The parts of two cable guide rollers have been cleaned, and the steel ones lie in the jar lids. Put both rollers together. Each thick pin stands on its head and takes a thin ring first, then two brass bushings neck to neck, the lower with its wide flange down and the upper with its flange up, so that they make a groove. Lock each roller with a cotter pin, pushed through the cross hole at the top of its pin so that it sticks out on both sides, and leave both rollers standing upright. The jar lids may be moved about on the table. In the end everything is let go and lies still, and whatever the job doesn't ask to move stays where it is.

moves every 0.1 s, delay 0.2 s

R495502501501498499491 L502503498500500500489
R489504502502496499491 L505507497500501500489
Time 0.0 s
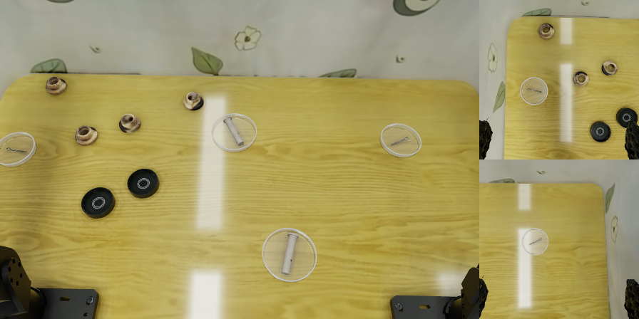C557 R591560335501588547600500497094 L412562340500589545600501498094

R474501507508491497475 L511507495503502501468
R462492511516487495479 L516502495508503501473
R450496513519485496474 L522512491509503501464
R446504515520486497484 L524525489506503500477
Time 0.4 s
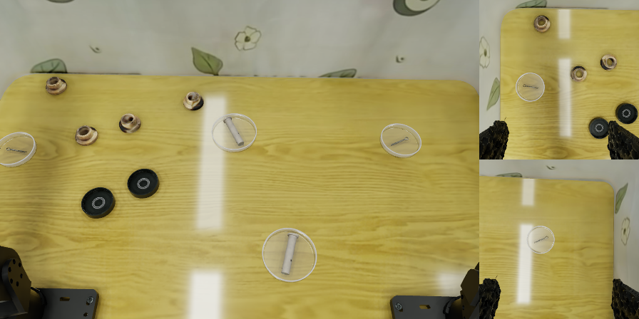C557 R583564337496588548600500508066 L415567338502590543600500495057

R445520517516487499477 L526544487500504500480
R445528519514489500485 L525553489497505500491
R445529521515492501483 L525557488497506501495
R443527521516493503490 L526557488497506501500
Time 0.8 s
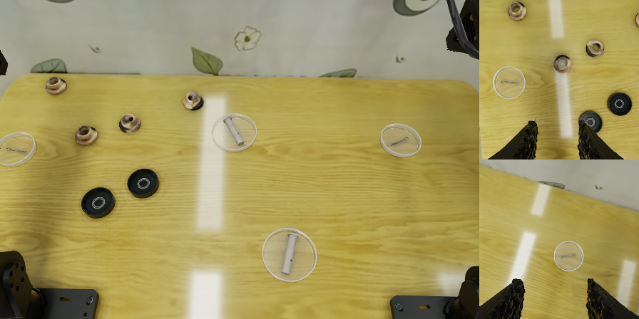C557 R563574338487583554595495530037 L425582331506592539599499487027

R443526521517495505495 L527555488499507501500
R442525522518497506500 L527555489499508501500
R441527522517499507500 L524555487498508502500
R440531523516500508500 L522555486497508503500
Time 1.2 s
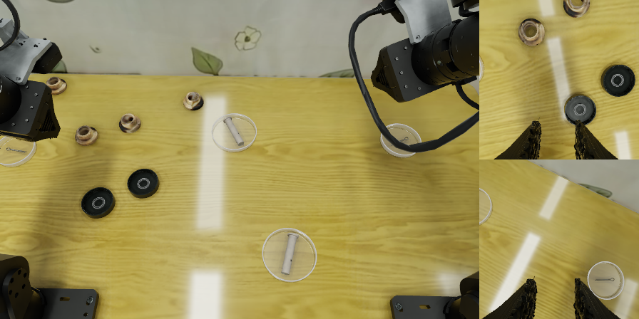C557 R542591339479580557589492544028 L435607322509596527596498474026

R441535522515502509500 L514546486497506503500
R442535521515503510500 L507539486497503503500
R440530521516504512500 L501522494
R438524523516505514500 L500510499
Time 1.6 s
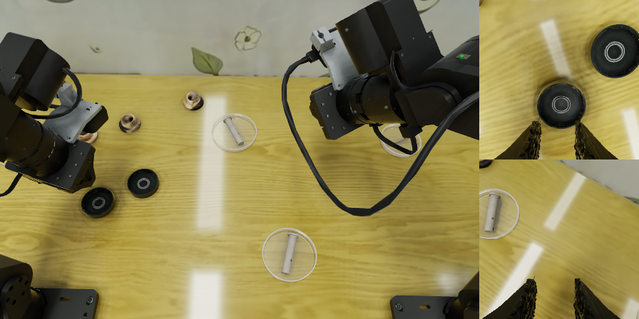C557 R526608340475577559587491549028 L440622315509598519594498465026

R439517523516506516500 L500501504
R442513523516507517500 L499500503
R456505520514507516500
R467498517512506514500
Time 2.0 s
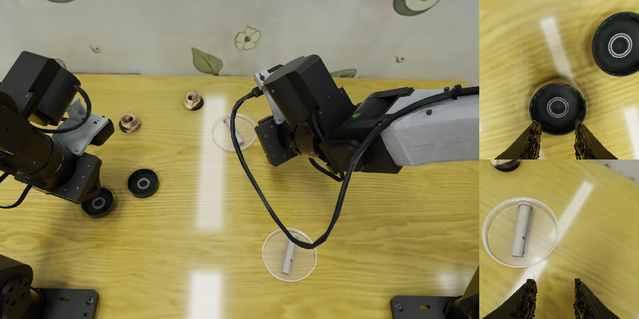C557 R508622343470570565587492549028 L440624315509598520594499466026

R479487516510506512500
R486483513508505509500
R491485509506504507500
R492487508505503505500
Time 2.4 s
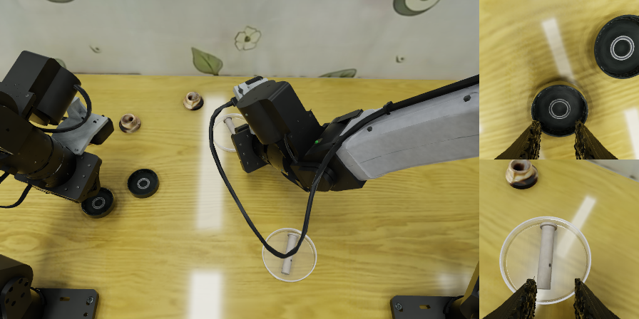C557 R502625345467564570589496546028 L440624316508598520594500466026

R493488507505503505500
R493489506504503504500
R494491505503502504500
R495494504502502502500
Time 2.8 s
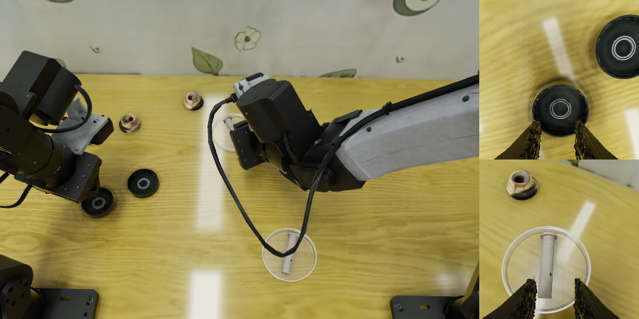C557 R501623346467561572590497544028 L440624316507598520594500467026

R497495503
R498497502
hold
hold
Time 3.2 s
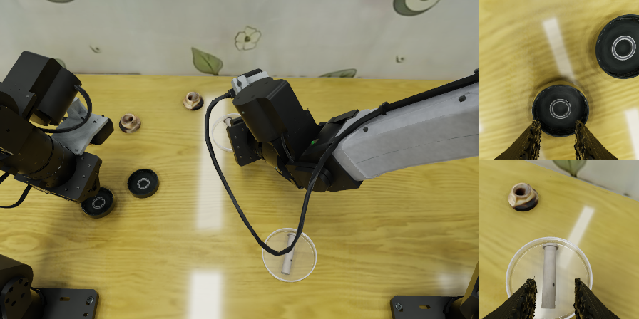C557 R500622347467559574590498543028 L440624316507598520594500467026

hold
R498504502 L500504498
R495507505 L501508498
R491515509 L501515498
R489521513 L502518501
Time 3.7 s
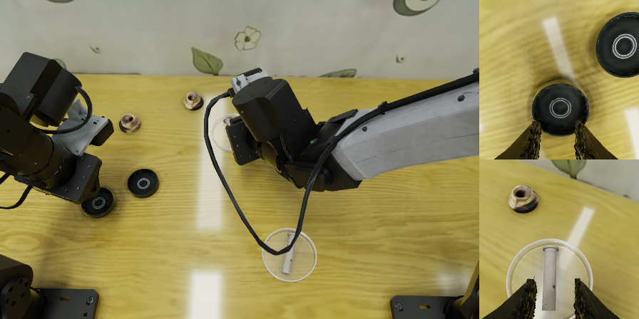C557 R499623348467559573590498542028 L440626314507598519594500466026

R491522511 L502517503
R495520509 L503513506503500499500
R497514506 L504505508503500499500
R498510505501499502500 L503501509504500499500
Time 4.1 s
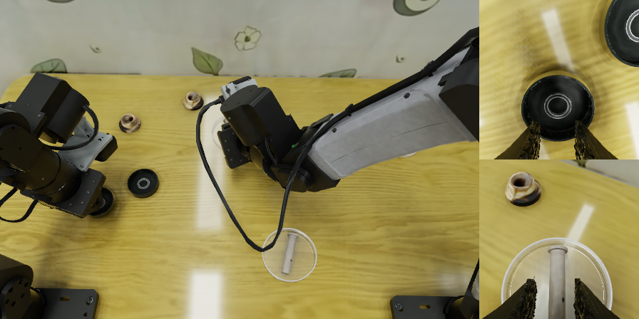C557 R496631350468561573590497543028 L439632312506598516594500466026

R499505503 L503498508503500499500
R500502502 L502498506503500499500
R501502501 L501498505
R502503501 L501498505
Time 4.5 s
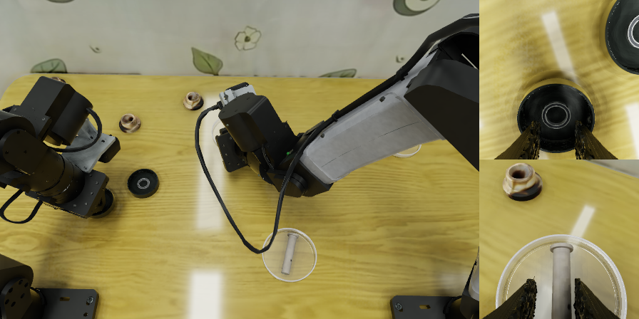C557 R495633351467559574590498543028 L440633313507598517594500466026

R503504500 L501500504
R503504500 L501503503
R503505500 L500505502
R503505500 L500507501
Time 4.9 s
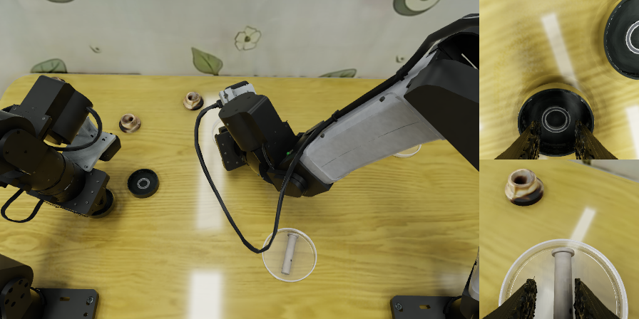C557 R495632351466558574590498543028 L440633314507598519594500466026

R503505499 L500507501
R502503498 L500507501
R501503497 L500505501
R502503497 L500503501
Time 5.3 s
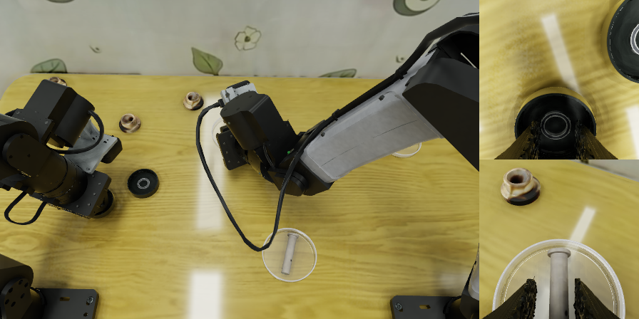C557 R495633352466559574591499542028 L440635314507598519594500466026

R502502498 L499503500
R502502498 L499502499
R502501499 L499502499
L499502499
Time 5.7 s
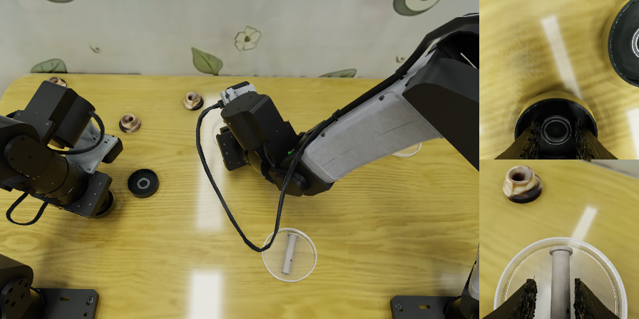C557 R496633351466559573590498543028 L440635314508598520594500466026

L499502499
L499502499
L500502499
L500502499
L500502499
L499502499
L499502499
R500501499500500500472 L500502499499500500474
R500500500500500500472 L500502499499500500474
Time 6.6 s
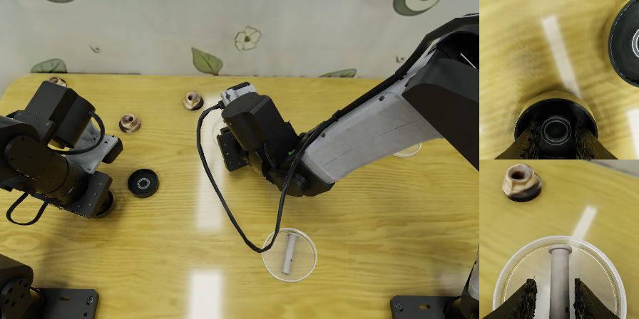C557 R496633351466559573590498543028 L440635314508598520594500466026

R499500500500500500489 L500502497499500500480
R499500500500500500489 L500502497499500500480
R499500500500500500489 L500502497499500500480
L499502497
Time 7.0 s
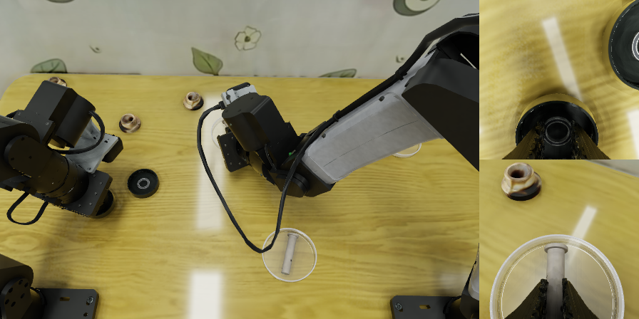C557 R496633351466559573590498543012 L440635315508598521594500466020

L499496497
L499490497
R499494500 L499478497
R499487500 L500465498
R499474500 L500460500
R499461500 L501461501
R494456496490501505490 L499474496
R487455493481503511490 L498483494
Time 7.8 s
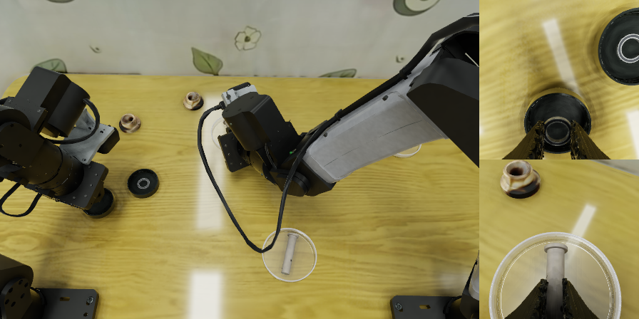C557 R497632350468562572590497543012 L441628316508597522594500466020

R484465489472507514490 L499487496
R487479483466509515490 L500486499
R491491478461511513490 L501486501
R494495475459513512490 L502486501
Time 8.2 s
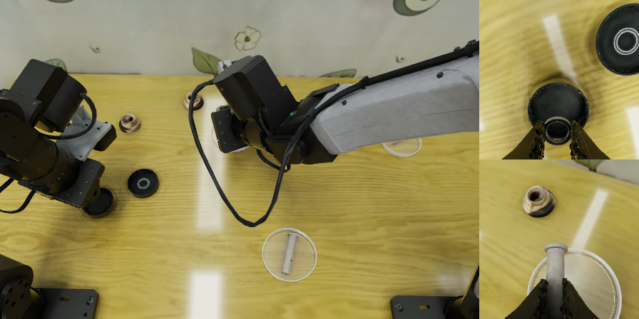C557 R492622348463573557591516538012 L440627314507598519594500466020

R492494475459515511490 L502488502
R492497475458516509490 L501493500
R492503473457518506490 L500497499
R494505472456519504490
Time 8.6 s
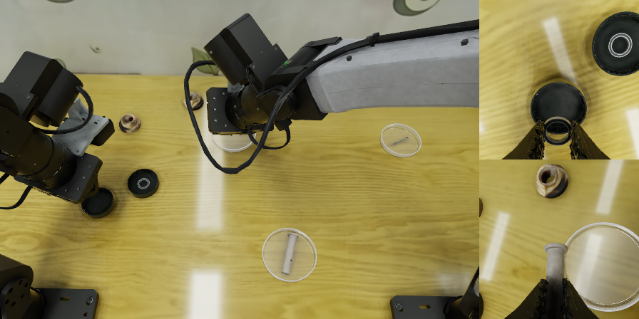C557 R489619345460583538591535520012 L440624315507598521594500466020

R496504471456520503490
R496501471457521502490
R496499472457521500490
R495498472457522499490
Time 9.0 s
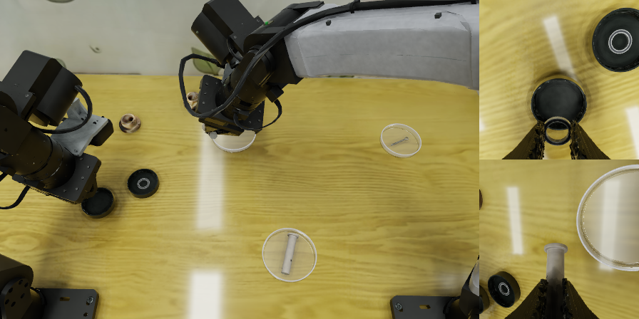C557 R486620340460591512590542490012 L440623314507598520594500466020

R496497471457522498490
R497496470456523496490
R498495469456523495490
R497493470456524494490
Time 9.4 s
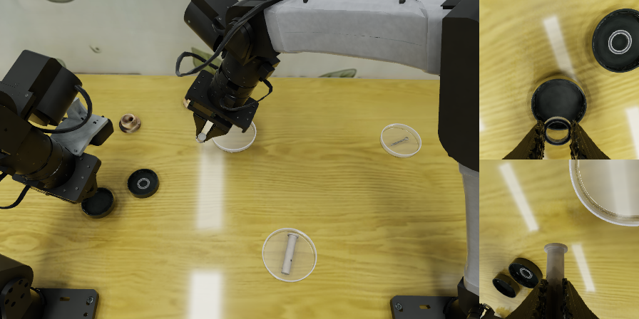C557 R483620336458590488585534460012 L440623314507598520594500466020

R499503470459522493490
R499512472462520493490
R501518477471514494490
R502518482479509496490
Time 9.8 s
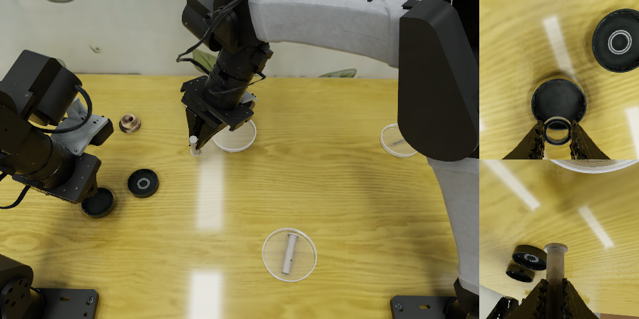C557 R481622331457584468575514436012 L440623314507598520594500466020

R502508487486506497490
R503503489489505498490
R503502490490504498490
R503502490491503498490
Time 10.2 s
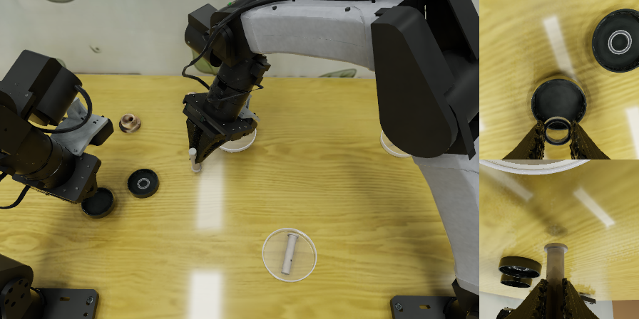C557 R480626329457582462572506431012 L440623314507598520594500466020

R503504491491503498490
R503507491492503498490
R504510492492502498490
R503513492493502498490
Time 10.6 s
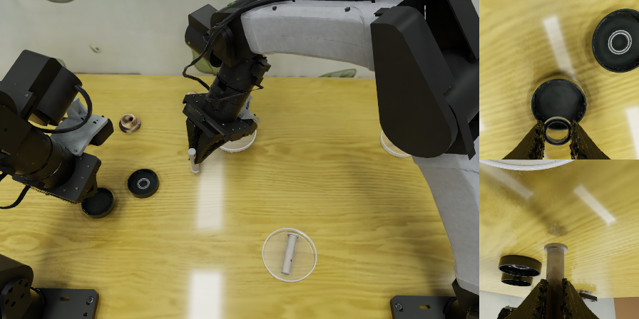C557 R480626329456581461571504430012 L440623314507598520594500466020

R502512494494502499490
R502512495495502499490
R501508496495502499490
R500506496496502499490
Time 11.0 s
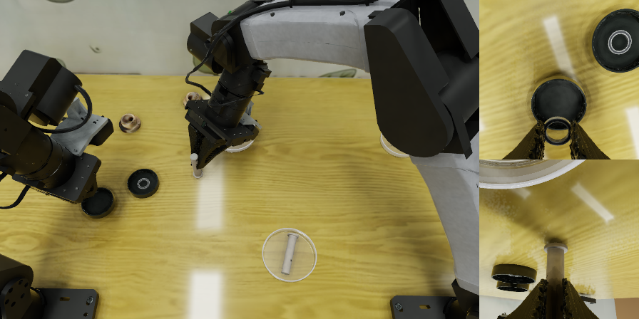C557 R481629328457581459571502430012 L440623314507598520594500466020

R501504496496501499490
R501504496496501499490
R502505495495501498490
R502504495495501499490
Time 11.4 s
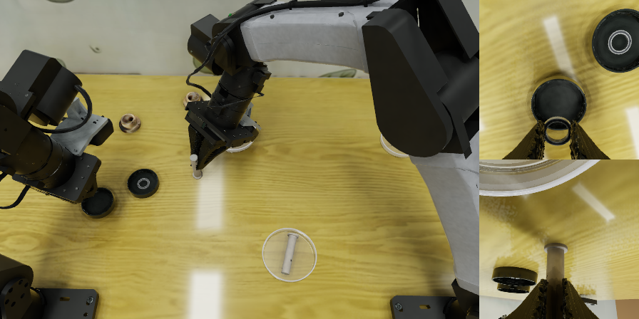C557 R481629328456580460571503429012 L440623314507598520594500466020

R502504496496501498490
R503504496497501498490
R503504496498501497490
R503504496498500497490
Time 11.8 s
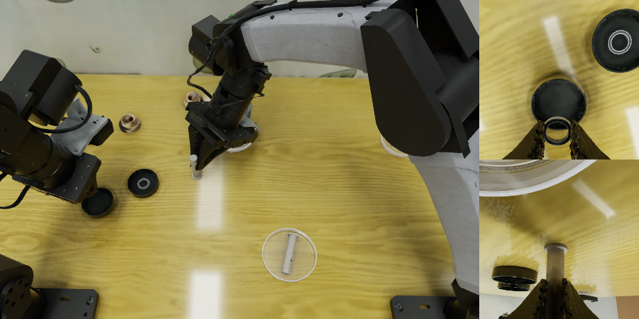C557 R480629328455579458570502429012 L440623314507598520594500466020

R503504497
R503504497
R503504498
R504504498
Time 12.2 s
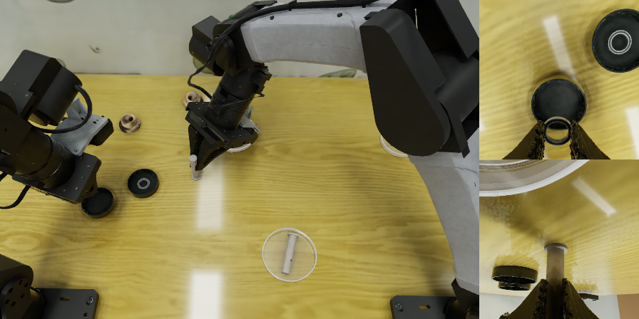C557 R480629327455578457570501428012 L440623314507598520594500466020

R504503499
R504503499
R504504499
R504503499
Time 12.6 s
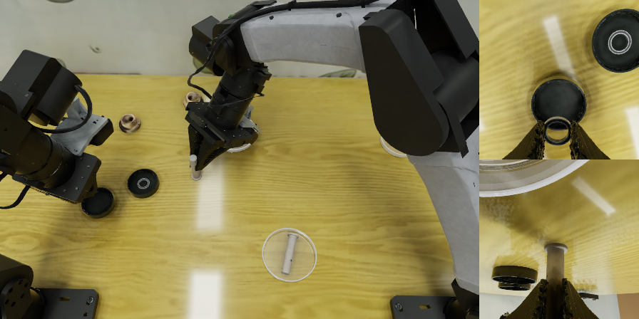C557 R480629328455578457570501428012 L440623314507598520594500466020

R502502499
R499500499
R499500499500500499523
R500500500500500499523
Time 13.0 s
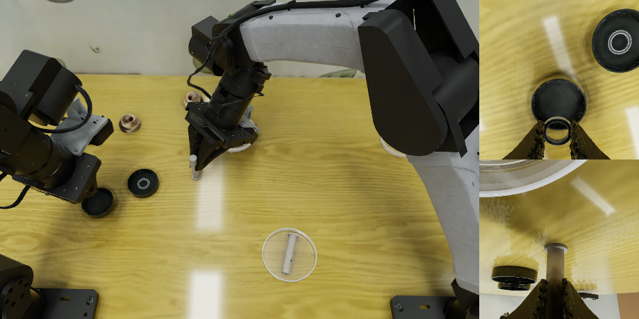C557 R480629327456578456570500428012 L440623314507598520594500466020

R499500500501500500518
R495492502502500503500
R494490502503500504500
R494490502503500504500
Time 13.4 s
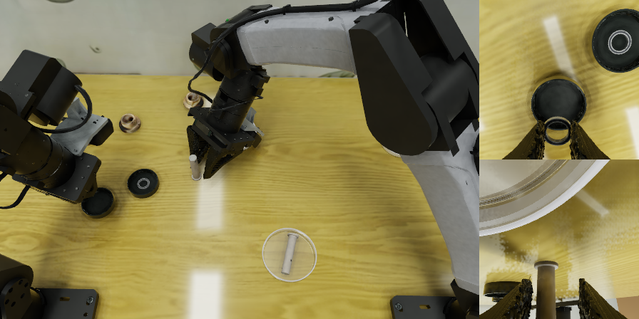C557 R482632327459580455570495428033 L440623314507598520594500466020

R494490502503500504500
R494490502503500504500
R497485505503500504500
R500480507503500504500
R506467513503500504500
R512453518502500504500
R512442521510494509500
R512438521518489515500
R505440517528483521500
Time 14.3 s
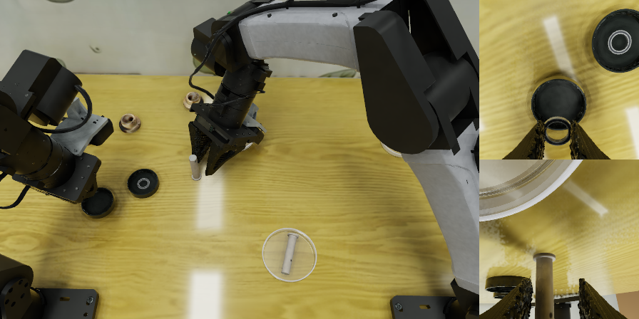C557 R484627330459580456569496428033 L440623314507598520594500466020

R495442516535479526500
R494459513538477526500
R493474513539476526500
R494484511540476524505
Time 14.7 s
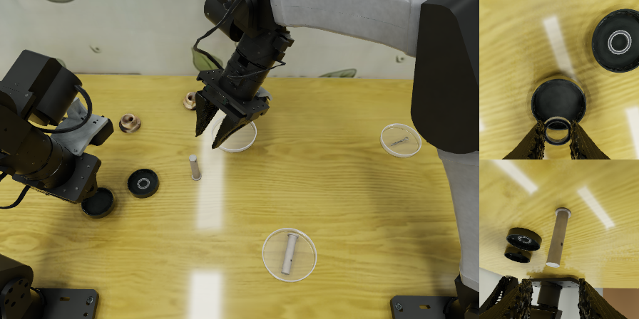C557 R486612331449580468579528445033 L440623314507598520594500466020

R492485513541477524505
R490481515544477525500
R487476516546477525500
R486473516547477525500
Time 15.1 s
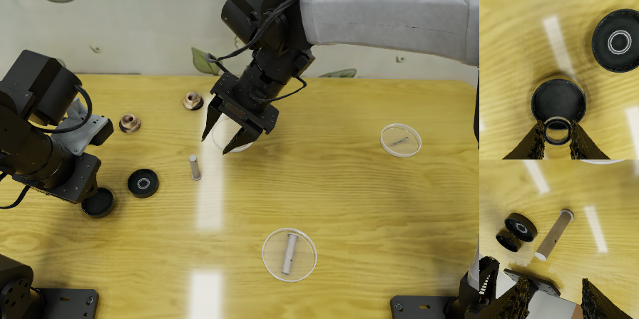C557 R490615329444580477582548467037 L440623314507598520594500466020

R484472516548477525500
R485473515549477524500
R485473515550478523500
R484472514551479523500
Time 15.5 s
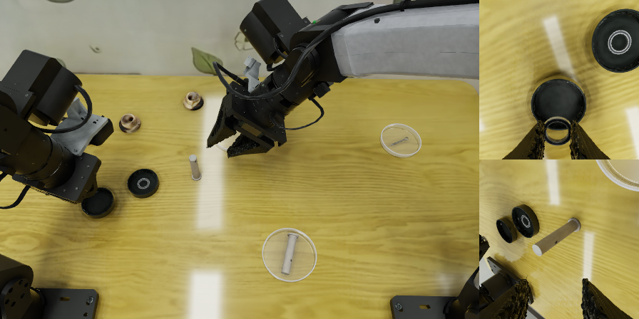C557 R491616328435575490576565501037 L440623314507598520594500466020

R484470515552480523500
R484468515553481522500
R484466516554481522500
R484466515555482522500
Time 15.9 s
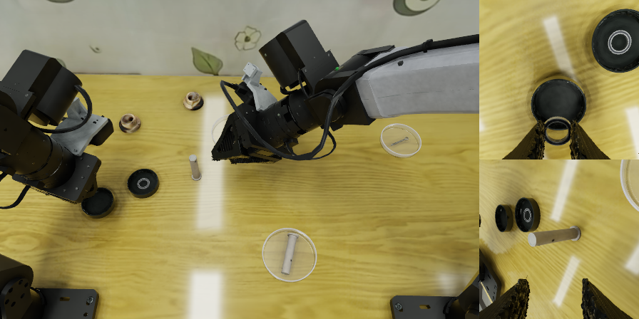C557 R492619326427569501564568536037 L440623314507598520594500466020

R485466514555484522500
R486466513556485521500
R486464513557486521500
R486464513558488521500
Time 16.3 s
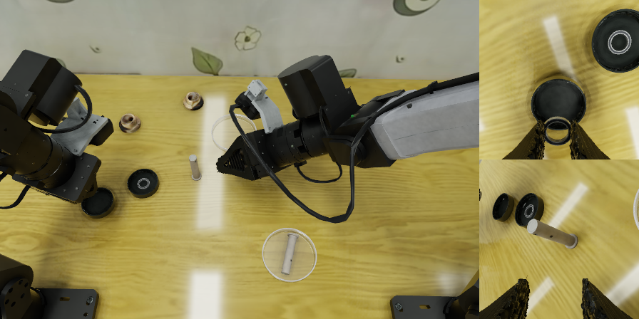C557 R493623324420559511550555567037 L440623314507598520594500466020

R488468511558489520500
R488484508554491517500
R488495506550493516500
R484492509540495515500
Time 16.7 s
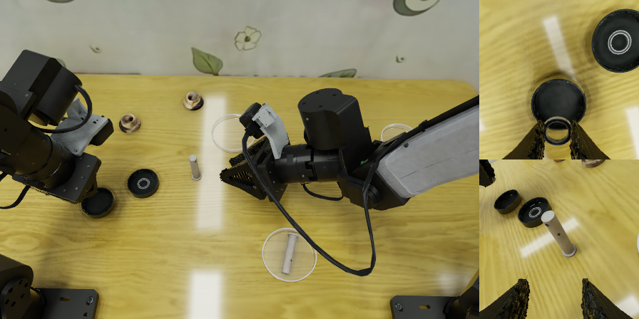C557 R494626322413545521536528589037 L440623314507598520594500466020

R480483514532497515500
R481468517526499515500
R485468515520499513500
R487469513516500511500
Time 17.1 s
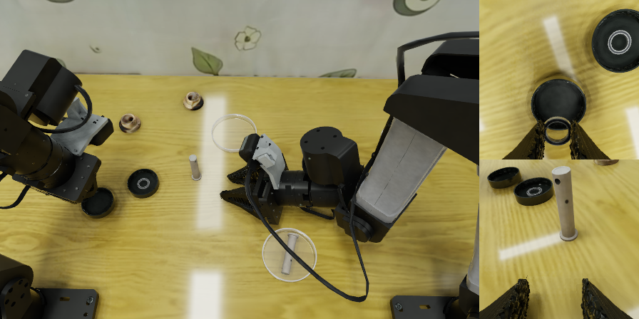C557 R492633322410536524530510595037 L440623314507598520594500466020

R488470513515500510500
R488472512514500509500
R489473511513499509500
R490475510511499508500
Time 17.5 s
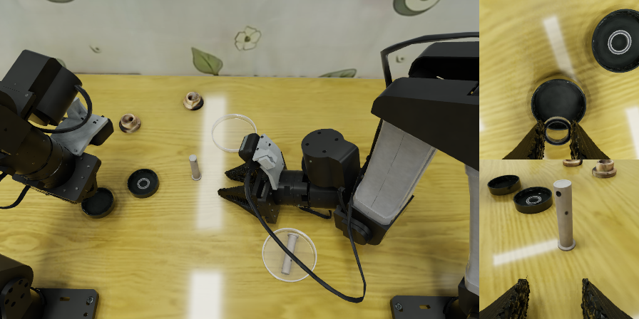C557 R492632323409533526530507595037 L440623314507598520594500466020

R493480507509500507500
R496486504506500505500
R498491502504500503500
R499495501
